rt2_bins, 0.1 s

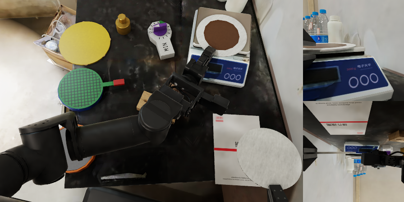R 230 -334 112, 96 25 -16, 15 4 99, 3. L 585 -124 81, 93 -33 -16, -15 4 -99, 16. Camera 155 -53 719, 35 9 -93, 25 -97 0

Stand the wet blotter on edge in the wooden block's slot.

0 128 128 128 128 128 128 255 128 128 128 128 129 127 255
